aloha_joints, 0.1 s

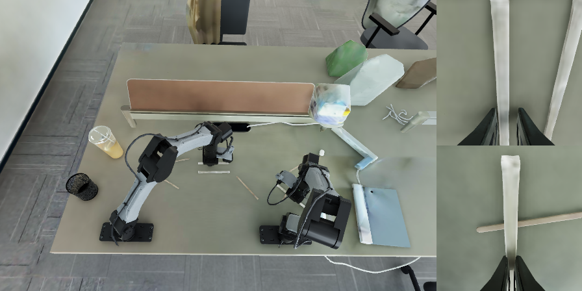R joints -19 73 33 -50 0 -67, 157 -365 28, -1 0 -100, 74 -67 -1, 8. L joints -45 136 109 -65 0 43, 318 -5 15, -2 2 -100, -100 -4 2, 20. Camera -180 -26 992, 52 -1 -86, 1 -100 2
[-0.781, 2.376, 1.897, -1.126, -0.006, 0.750, 0.21, -0.336, 1.274, 0.571, -0.876, 0.001, -1.170, 0.08]

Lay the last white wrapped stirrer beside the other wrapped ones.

[-0.738, 2.266, 1.892, -1.222, -0.006, 0.755, 0.28, 0.024, 1.225, 0.716, -1.066, 0.002, -0.961, 0.00]
